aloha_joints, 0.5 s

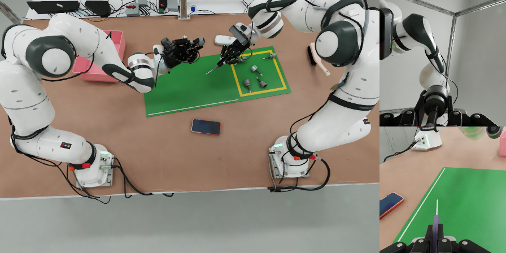R joints 11 28 5 -111 57 104 -131, 456 -175 167, -45 74 -50, 88 47 -10, 10. L joints -16 31 -25 -124 -134 88 67, 422 -45 358, 10 -85 52, 14 53 84, 32. Camera -174 26 1018, 31 -2 -95, -4 -100 1
[-0.275, 0.547, -0.443, -2.163, -2.332, 1.529, 1.165, 0.36, 0.188, 0.484, 0.094, -1.942, 0.992, 1.823, -2.295, 0.11]

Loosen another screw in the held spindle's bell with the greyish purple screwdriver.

[-0.296, 0.524, -0.427, -2.167, -2.355, 1.528, 1.373, 0.00, 0.171, 0.774, 0.117, -1.723, 0.976, 1.756, -2.503, 0.00]
